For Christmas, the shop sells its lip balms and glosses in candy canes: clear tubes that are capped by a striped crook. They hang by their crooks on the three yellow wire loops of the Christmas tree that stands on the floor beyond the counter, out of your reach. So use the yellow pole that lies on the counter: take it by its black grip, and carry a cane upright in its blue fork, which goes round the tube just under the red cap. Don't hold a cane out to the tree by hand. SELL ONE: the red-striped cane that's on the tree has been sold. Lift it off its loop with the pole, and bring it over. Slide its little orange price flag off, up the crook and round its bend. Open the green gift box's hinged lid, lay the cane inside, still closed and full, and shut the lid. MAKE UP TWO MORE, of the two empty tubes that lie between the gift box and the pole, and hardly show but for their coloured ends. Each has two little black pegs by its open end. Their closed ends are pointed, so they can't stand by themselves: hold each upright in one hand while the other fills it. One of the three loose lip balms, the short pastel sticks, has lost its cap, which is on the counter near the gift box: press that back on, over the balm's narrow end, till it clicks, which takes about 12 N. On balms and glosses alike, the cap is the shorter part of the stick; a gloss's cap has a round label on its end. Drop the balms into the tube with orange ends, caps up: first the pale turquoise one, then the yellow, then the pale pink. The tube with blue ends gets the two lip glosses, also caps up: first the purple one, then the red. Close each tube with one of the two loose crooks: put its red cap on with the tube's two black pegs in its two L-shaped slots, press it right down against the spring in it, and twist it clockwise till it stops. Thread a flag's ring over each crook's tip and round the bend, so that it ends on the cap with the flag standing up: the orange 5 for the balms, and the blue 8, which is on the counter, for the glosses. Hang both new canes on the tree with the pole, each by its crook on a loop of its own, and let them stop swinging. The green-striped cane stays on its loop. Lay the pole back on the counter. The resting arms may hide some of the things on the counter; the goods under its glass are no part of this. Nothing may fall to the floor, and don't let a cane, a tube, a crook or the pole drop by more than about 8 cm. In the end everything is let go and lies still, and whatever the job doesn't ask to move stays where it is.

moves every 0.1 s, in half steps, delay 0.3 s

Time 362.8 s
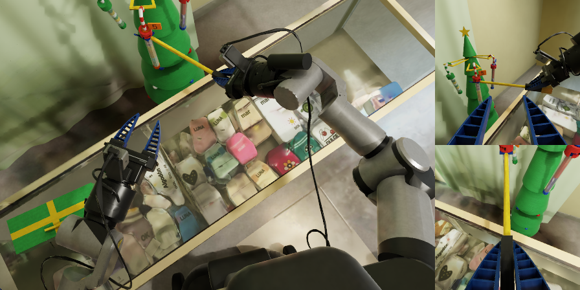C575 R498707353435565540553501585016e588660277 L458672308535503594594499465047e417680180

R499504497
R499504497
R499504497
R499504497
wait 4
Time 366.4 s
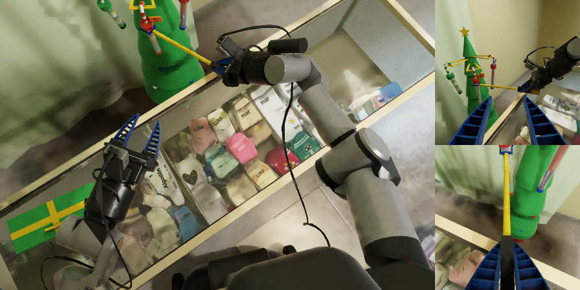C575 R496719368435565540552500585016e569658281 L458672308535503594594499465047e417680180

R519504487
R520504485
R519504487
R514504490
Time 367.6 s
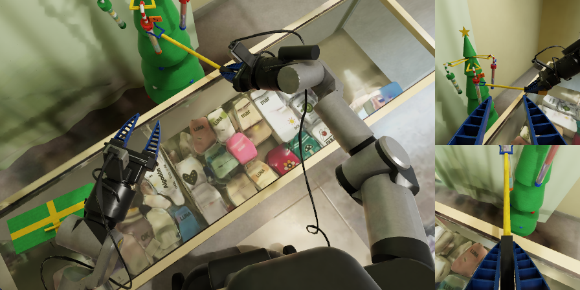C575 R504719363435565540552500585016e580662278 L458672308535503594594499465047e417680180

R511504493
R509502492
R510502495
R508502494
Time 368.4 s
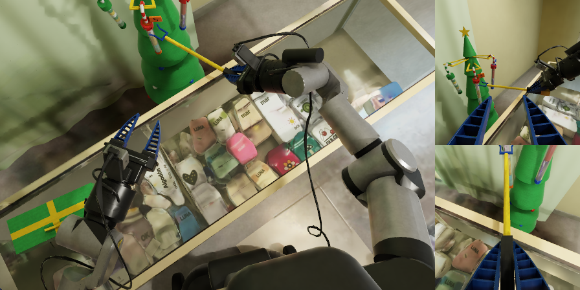C575 R506719362435565540552500585016e584663277 L458672308535503594594499465047e417680180

R510500495
R510500495
R508500496
R505502497
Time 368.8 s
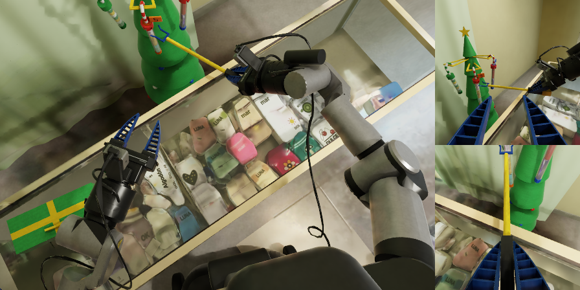C575 R508719361435565540552500585016e585663276 L458672308535503594594499465047e417680180

R505502497
R504500499
hold
hold
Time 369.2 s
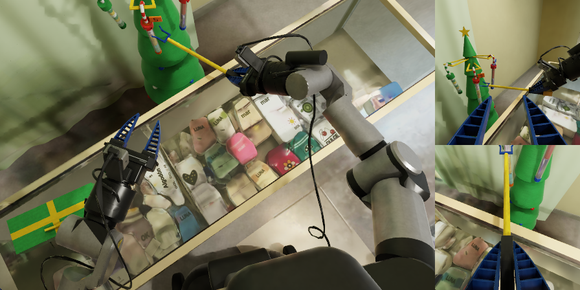C575 R508720360435565539552500585016e589663275 L458672308535503594594499465047e417680180

hold
R523478487
R544458475
R554450470
R553452467
R532472481
R511494493
R499504496
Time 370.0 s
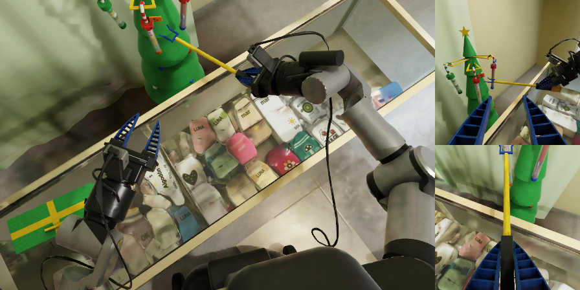C575 R518710355435565539552501585016e598661273 L458672308535503594594499465047e417680180

hold
hold
R508510484501496498490e511502493
R525530443501486496490e541504471
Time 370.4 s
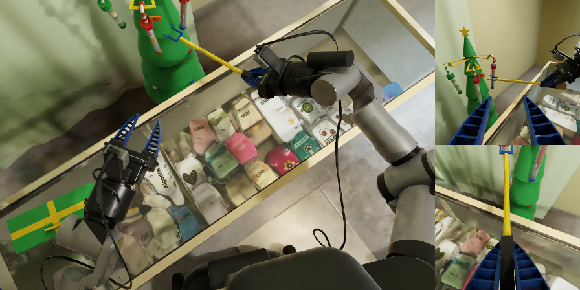C575 R519709354435565540552500585016e603660270 L458672308535503594594499465047e417680180

R544554392501474496490e573504446
R557572348498466493490e590496426
R555570328496464494490e587486421
R541552339494470498490e571478431
R528534389492482497490e545482454
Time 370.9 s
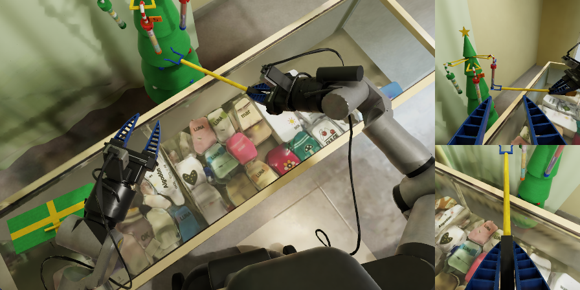C575 R526717335431566529537498593016e613660263 L458672308535503594594499465047e417680180

R513516449496492499490e517492480
R502504488
hold
hold
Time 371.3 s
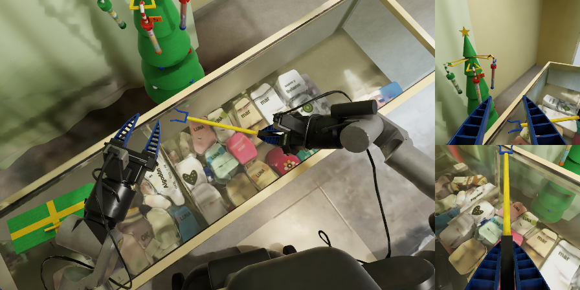C575 R532724312428567516522500598016e623657253 L458672308535503594594499465047e417680180

hold
R501504498
R501506498
R501508498
R501508498
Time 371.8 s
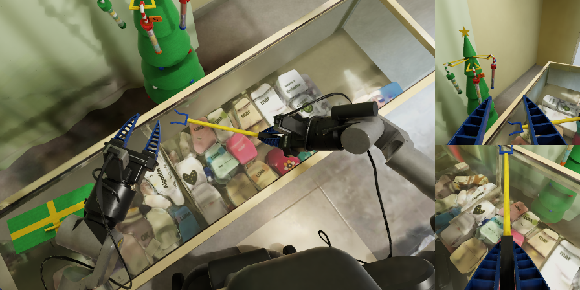C575 R532724312428567516522500598016e624657252 L458672308535503594594499465047e417680180

R501508498
R501508498
R499510497
R499510497
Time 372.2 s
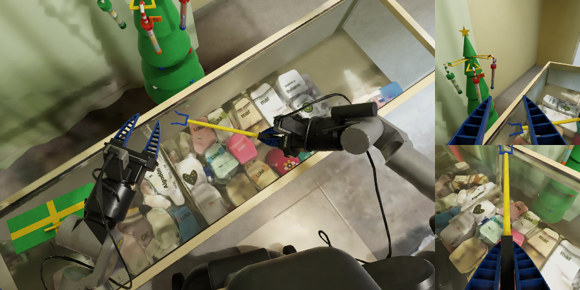C575 R532725312428567516522500598016e623658252 L458672308535503594594499465047e417680180

R501510498
R502508501
R500508500
R501508498
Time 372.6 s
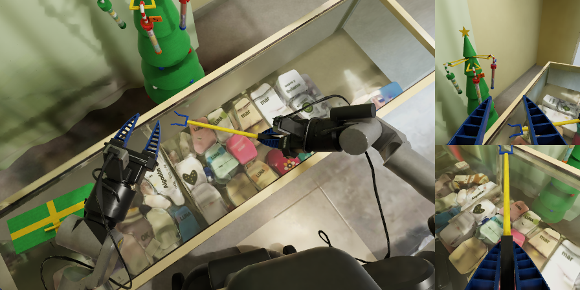C575 R531726312427567516522500598016e623659252 L458672308535503594594499465047e417680180

R501506498e496512494
R501504498e496512494
R500500500
hold
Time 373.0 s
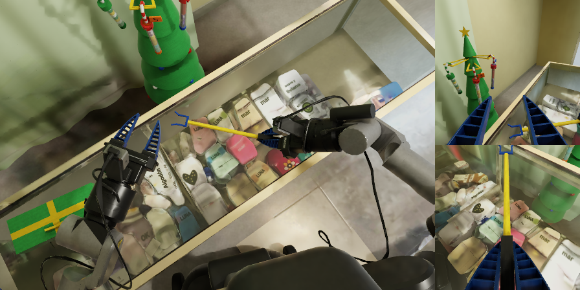C575 R531727312427567516522500598016e623659252 L458672308535503594594499465047e417680180

hold
hold
R500500500500500500530
R500500500500500500530
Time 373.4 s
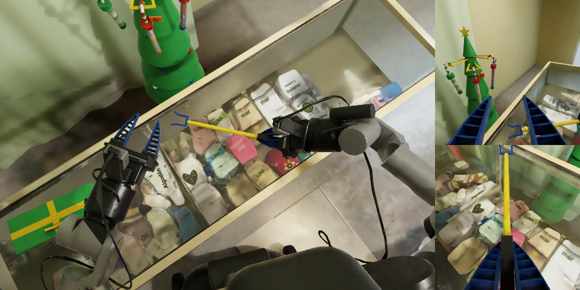C575 R531727312427567516522500598016e622660251 L458672308535503594594499465047e417680180

R500500500500500500523
R500502500500500500505
hold
hold
hold
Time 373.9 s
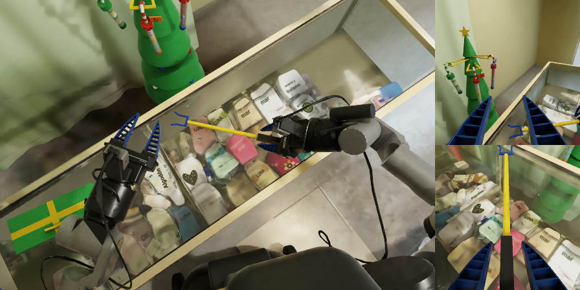C575 R531727312427567516522500598044e623660251 L458672308535503594594499465047e417680180

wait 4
R503474499
R503446499
R513418498
R523406495
R536406493
R544408489
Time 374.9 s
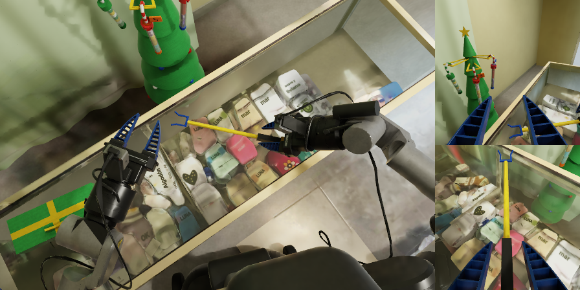C575 R532717312427567516522500598044e626654251 L458672308535503594594499465047e417680180

R543424491
R536440493
R521470494
R507492498e502502494
